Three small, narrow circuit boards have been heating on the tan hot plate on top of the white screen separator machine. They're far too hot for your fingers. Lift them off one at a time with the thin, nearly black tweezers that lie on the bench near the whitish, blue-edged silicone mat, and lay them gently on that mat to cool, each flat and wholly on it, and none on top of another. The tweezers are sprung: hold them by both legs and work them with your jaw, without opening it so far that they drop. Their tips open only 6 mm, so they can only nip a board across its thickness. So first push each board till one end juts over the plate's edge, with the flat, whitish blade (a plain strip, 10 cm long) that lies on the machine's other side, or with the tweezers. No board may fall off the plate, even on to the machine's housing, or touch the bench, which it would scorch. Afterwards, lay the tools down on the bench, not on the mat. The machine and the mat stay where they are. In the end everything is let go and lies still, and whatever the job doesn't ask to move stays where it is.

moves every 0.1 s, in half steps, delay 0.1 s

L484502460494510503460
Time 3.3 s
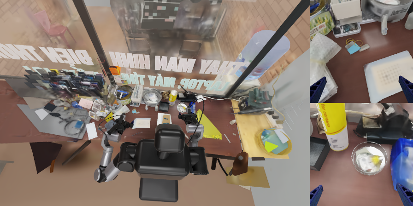C562 R574791376493560579600500509104e576783271 L437791359525560576595501468103e411759241

L469502423487518506460
L451504406485518510470
L451504406486518508490
L449506405486518508500
L449506405485518510500
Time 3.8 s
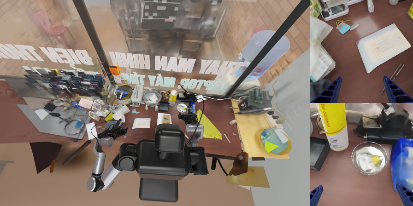C562 R574791376493560579600500509104e576783271 L429791336536570562586501449061e409745230

L451506406483518509500
L453506407484518507500
L467504446491508504500
L484502484
hold
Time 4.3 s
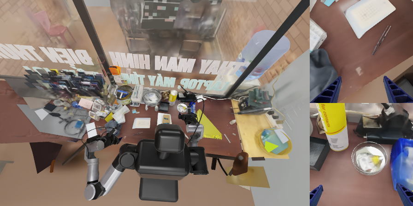C562 R574791376493560579600500509104e576783271 L421792320539577551579500439061e411737223

hold
L522526510500510500465
L546554520500520500465
L561566527500526500478
L561566527500526500500
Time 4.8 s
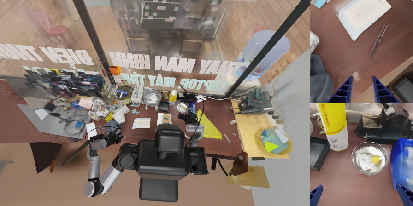C562 R574791376493560579600500509104e576783271 L428801323544577546572500431026e409741228

L561564527501526498500
L559564526501526498500
L558566527500526500500
L558566527500526500500
L559566526500524500500
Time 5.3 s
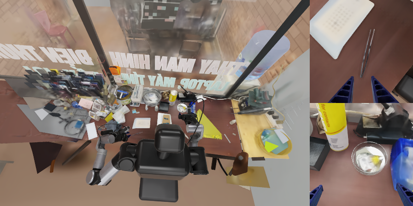C562 R574791376493560579600500509104e576783271 L443817330554577535554501416026e405751241

L559566526498524499500
L559564526498526499500e491530574
L555564525500524500500e493526575
L533556515499516502500
L515546506499508502500
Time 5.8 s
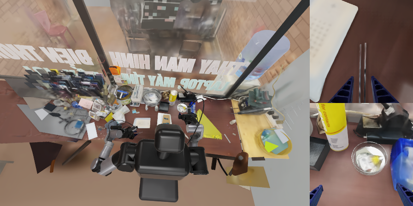C562 R574791376493560579600500509104e576783271 L457833336560577524537500407026e403758257

L502528504e465464535
L498516496
L499506497
Le494492506
Le494492506
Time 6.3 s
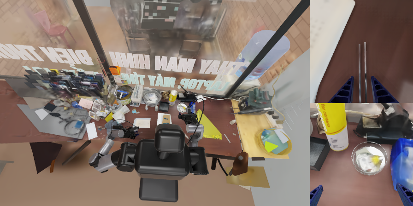C562 R574791376493560579600500509104e576783271 L457837336560577523536500407026e400755262

hold
hold
hold
L500502500500500500483
L500502500500500500482
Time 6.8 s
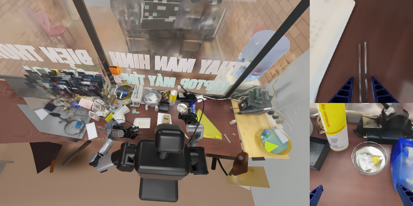C562 R574791376493560579600500509104e576783271 L457837336560577523536500407023e399755262

L498502499500500500490
hold
hold
hold
hold
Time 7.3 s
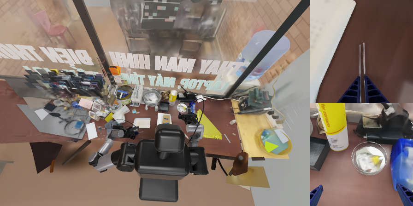C562 R574791376493560579600500509104e576783271 L457837336560577523536500407009e399754261

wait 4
L499482502500490500500
L499464506501482498500
L504466516505470496500
L506482525508458495500
L511490521508454495500e524516447
L510486522509454493500e540528444
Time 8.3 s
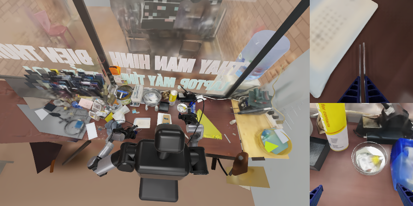C562 R574791376493560579600500509104e576783271 L455834340549576542564502423009e403755253

L510484522507454492500
L507486523507452492500
L508484526509452493500
L506486525507452492500
L504488525507454492500
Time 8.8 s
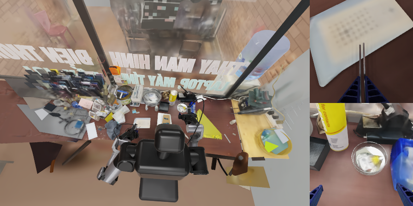C562 R574791376493560579600500509104e576783271 L455834344529573562590501457009e420766240

L501494526508454495500
L503506518506472497500
L508516510505490496500
L500514504514498496500e484486488
L502502504526500492500e474474478
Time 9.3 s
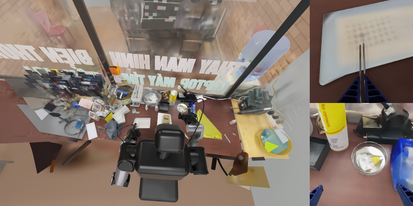C562 R574791376493560579600500509104e576783271 L455836348517567572597500477009e436771234

L500502496530500492500
L499502495530498492500
L499504495528500491500
L498506496528500491500
L499506497516500496500
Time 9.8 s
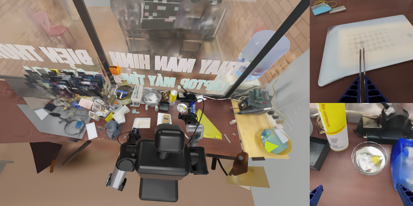C562 R574791376493560579600500509104e576783271 L455836348521545587597500477009e431767231

L501506498
hold
hold
hold
L501470505487508502495
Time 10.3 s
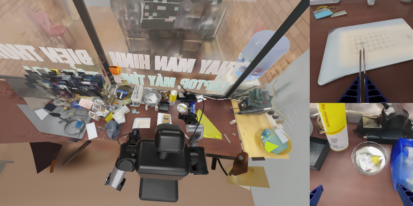C562 R574791376493560579600500509104e576783271 L455836348521541589597500476009e429767233

L503440511475518506495
L509402536477514507495
L518380557482506508495
L522372569484502507495
L522374573484502507507
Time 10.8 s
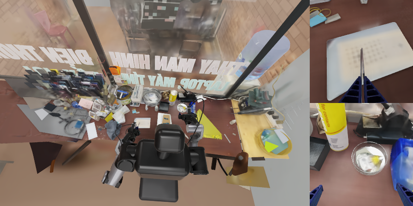C562 R574791376493560579600500509104e576783271 L456822352525563574595500468006e424767240

L528376570484502507500
L533376566486504508500
L551380551486504508500
L564384538484504507500
L587398514485506505500
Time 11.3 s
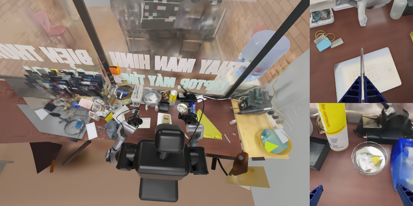C562 R574791376493560579600500509104e576783271 L466794365520580557595500467006e420769285

L590414497485504505500e457364686
L594434474486506508500e460336662
L590444462489504510500e506346639
L596454452493504508500
L594462447494504506500
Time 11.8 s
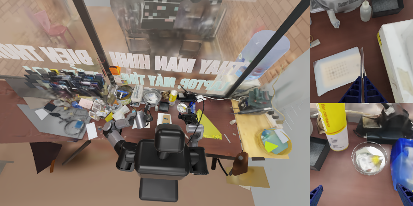C562 R574791376493560579600500509104e576783271 L489778357516588545595500468006e423742324

L598466440492506505500e588402575
L596466440492506505500e599406561
L596466443494504503500
L600466445492504502500
L603466452489504503500e615436517
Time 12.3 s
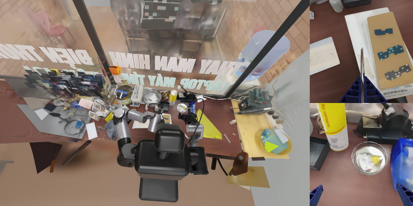C562 R574791376493560579600500509104e576783271 L513771342513592537594500466006e445722339

L605464460489502503500e614434504
L564478478
L521492492
L500500496
L501498494
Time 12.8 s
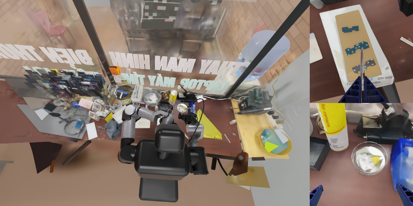C562 R574791376493560579600500509104e576783271 L526766338512594533594500465006e462714340

L501498494
L503498495
L502498497
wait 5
L509534480499504502500
L519568460496508502500
L519586448495510504500
L519584453496510502500e523510497
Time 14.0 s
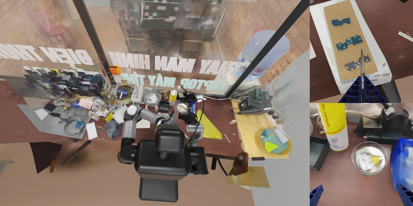C562 R574791376493560579600500509104e576783271 L530777331513594531592500461006e465717340

L509566468496506502500e512488500
L501546491
L499524502
L498512499e499476502
L490504501e490464501
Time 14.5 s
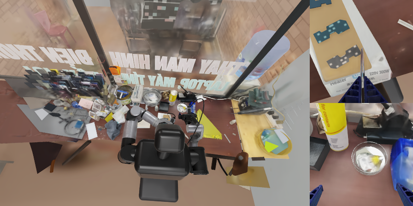C562 R574791376493560579600500509104e576783271 L532787326514595528591499459006e467718340

L481500505
L478502501
L479502499
L478502498e481480500
L479502499e481476500
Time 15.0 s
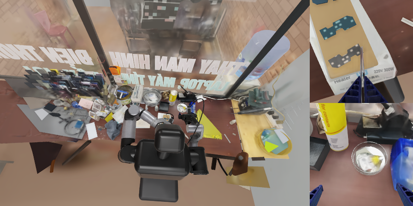C562 R574791376493560579600500509104e576783271 L528787326513595529591500459006e464714340

L477500503
L478502501
L479502499
L478504498
L484502500
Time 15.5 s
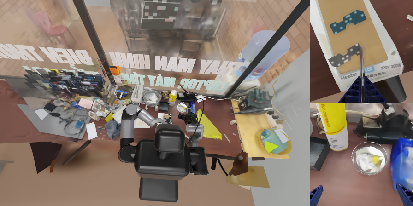C562 R574791376493560579600500509104e576783271 L522787326513595529591500459006e460710340

L493502500
L502494501e501482498
L508488502e505478499
L506490506
L503496506
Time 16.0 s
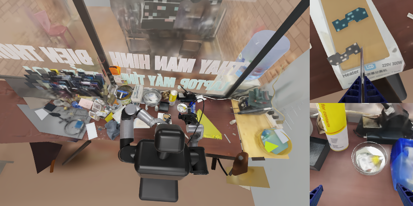C562 R574791376493560579600500509104e576783271 L522785326513595529591500458006e459708340

hold
hold
hold
hold
hold
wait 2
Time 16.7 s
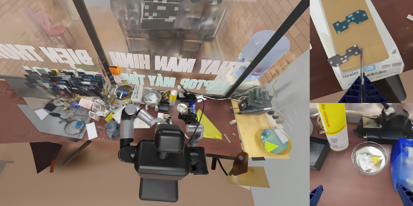C562 R574791376493560579600500509104e576783271 L522785326513595529591500459006e460708340

hold
L518498525
L536496549
L543498560
L543500558
L525510536
L508520514
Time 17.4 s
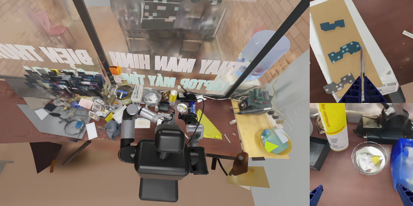C562 R574791376493560579600500509104e576783271 L531785338513595529591500459006e462709340

L499516502
L497508501
L491504499
L484504500
L479502499
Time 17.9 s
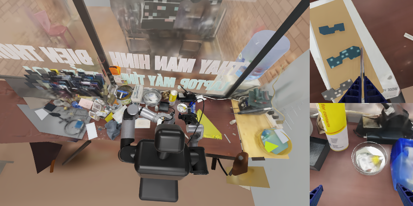C562 R574791376493560579600500509104e576783271 L530787339513595529591500459006e461710340

L480502498e478512501
L479504497e478512501
L480502495
L480502498
L481502496
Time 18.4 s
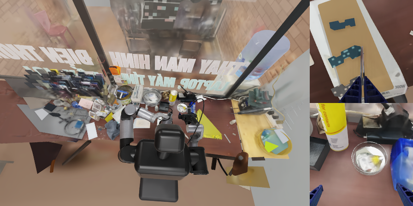C562 R574791376493560579600500509104e576783271 L525787339513595529591500459006e457711340

L486502496
L492502498
L501494498
L508488498
L507490500
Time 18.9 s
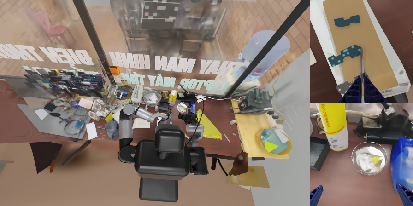C562 R574791376493560579600500509104e576783271 L524786338513595529591500459006e455711340

L503496499
hold
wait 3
L515498534
L530494571
L526504562
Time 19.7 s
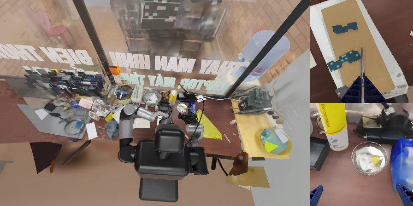C562 R574791376493560579600500509104e576783271 L528785345513595529591501458006e457711340

L513518533
L503518511
L500510504
L494504503
L485504505
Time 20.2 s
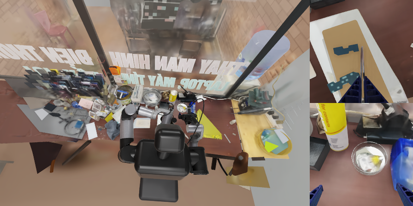C562 R574791376493560579600500509104e576783271 L529787349513595529591500459006e457712340

L481502505
L482504503
L482504503e479512499
L482502503e479512499
L483502501
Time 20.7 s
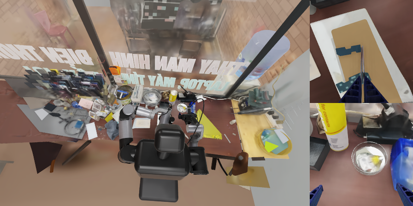C562 R574791376493560579600500509104e576783271 L525788350513595529591500459006e454713340

L482500503
L487500502
L494500499
L502494497
L508488495
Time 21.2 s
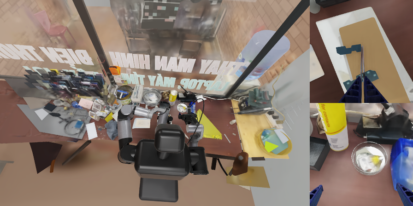C562 R574791376493560579600500509104e576783271 L523788351513595529591500459006e451713340

L506490497
L504496500
hold
hold
hold
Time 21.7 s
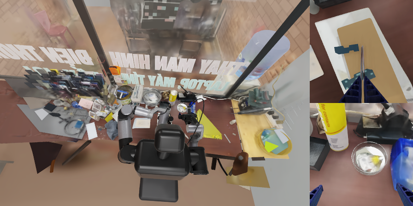C562 R574791376493560579600500509104e576783271 L524786351513595529591500459006e450712340

hold
L488486500510518499500
L477470500519536500500
L474478508525542501500
L478494517530542501500
L476506525530540501500
L476508530528538503500
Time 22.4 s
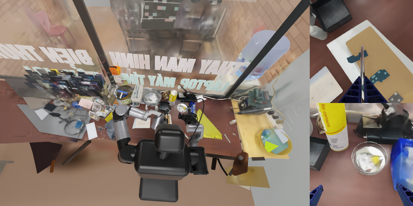C562 R574791376493560579600500509104e576783271 L519782356526586544572514432006e440710338

L478508533528536503500
L480510534528538503500e439524481
L479512532530536504500e437528477
L478514526531534502500
L477514512531534502500
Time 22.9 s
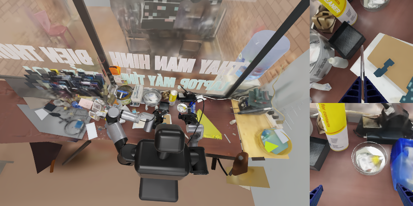C562 R574791376493560579600500509104e576783271 L515782367541571557546538420006e425714332

L471516502530532504500
L470516484532532505500
L466518475533532503500
L464522455533530503500
L462522447535528504500
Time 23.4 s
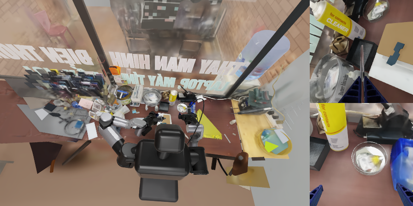C562 R574791376493560579600500509104e576783271 L507784366557551564522566428006e409720321

L464524432533528503500
L460526430533526503500e438538412
L461528424533524503500e448536411
L460526430537522504500
L462532434537520504500
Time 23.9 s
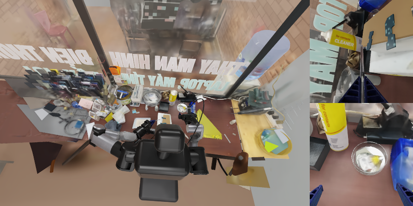C562 R574791376493560579600500509104e576783271 L500786350572528563506588453006e396729303

L463534436537520504500
L468534448538518502500
L473532459541518501500
L481532473543518502500
L484532484543518502500
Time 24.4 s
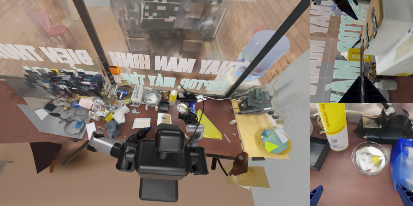C562 R574791376493560579600500509104e576783271 L494791339582507557501599486006e394736296

L491522492523510500500e509530493
L495514497e500512488
hold
hold
hold
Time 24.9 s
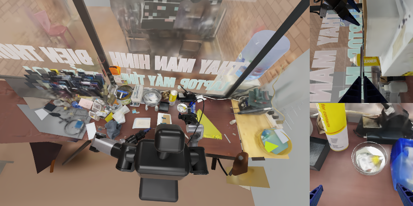C562 R574791376493560579600500509104e576783271 L493794337585499552501600500006e396741295

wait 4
L509500501500500500514
L517500499500500500505
L519498500
L520496498
L516496500
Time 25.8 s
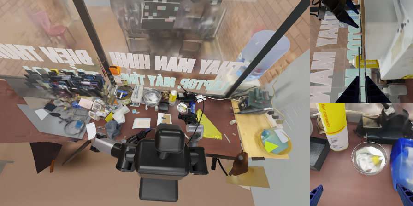C562 R574791376493560579600500509104e576783271 L495795337585500552500600500012e397743295

L512496500
L504496500
L503496499
L503496499
L503496499
hold
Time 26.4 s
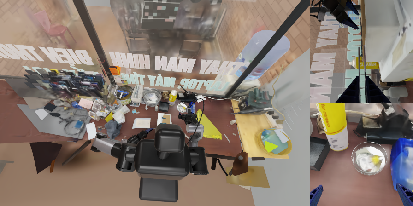C562 R574791376493560579600500509104e576783271 L497794337585499552501600500012e397744295

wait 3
L500502500
L502502501
L506502501
L509502501
L514502499
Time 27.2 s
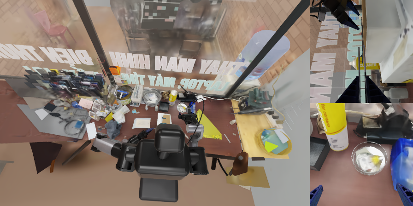C562 R574791376493560579600500509104e576783271 L498794337585499552501600500012e398744296

L515500497
L510498499
hold
hold
hold
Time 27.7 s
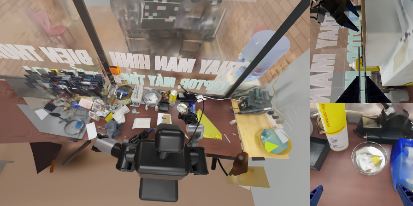C562 R574791376493560579600500509104e576783271 L500794337585499552501600500012e398745296

L500500500500500500495
L500500500500500500495
L500500500500500500495
L500500500500500500495
L500500500500500500495
L500500500500500500507
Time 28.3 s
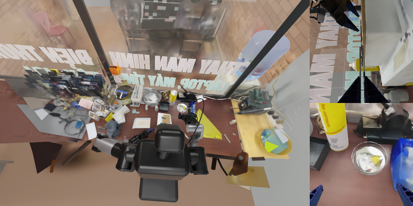C562 R574791376493560579600500509104e576783271 L500794337585499552501600500007e398745296

hold
hold
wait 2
L480490502498496503500
L458480505499492506500
L422484507498486511500
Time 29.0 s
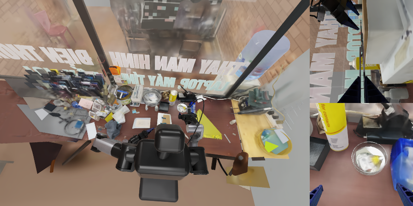C562 R574791376493560579600500509104e576783271 L496792338584502555498600499008e396741294

L399490510496480511500
L390504514494476515500
L393514516494476515500
L400532524494472518500
L404550534493470519500
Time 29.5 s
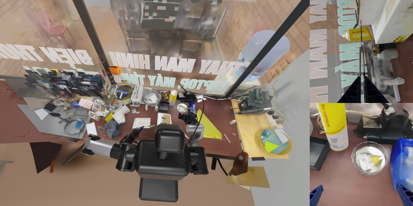C562 R574791376493560579600500509104e576783271 L470794342569514571487599493008e391730288

L411564540494470522500
L417570546496468523500
L425572544495468520500
L425572544493468519500
L429570542493472519500e510540492
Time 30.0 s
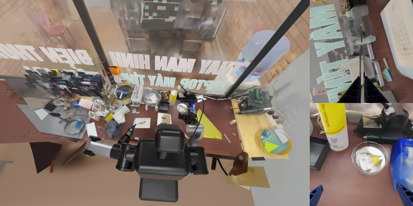C562 R574791376493560579600500509104e576783271 L450812353542529586473594481008e391735287

L435568539496474519500e512544491
L458560524497484512500
L482548510500494504500
L489526503
L492508502
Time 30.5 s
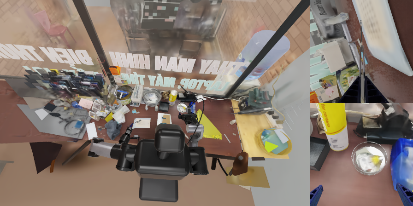C562 R574791376493560579600500509104e576783271 L442825359529534589469592475008e394743286

L493502500
L493502500
L493502500
L495500501
L496500500
hold
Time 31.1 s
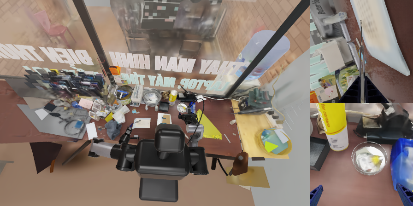C562 R574791376493560579600500509104e576783271 L441825359529534589468592475008e394743286

hold
L497502501501500503514
L498504499
L498508499500500500496
L499510497498500499490
L498512496
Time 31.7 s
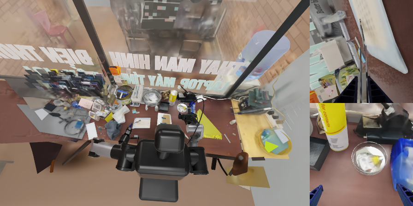C562 R574791376493560579600500509104e576783271 L440826359529534590468591476010e394744286

L499512495
L492508490
L485504486
L490484478502506497500
L498464471504512493500
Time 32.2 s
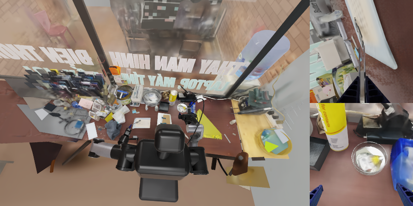C562 R574791376493560579600500509104e576783271 L439826357530534589468592476010e394743286

L540448475504522486500
L580442482504530481500
L597434490506532478500
L594434490506532478500
L594436490507532481500
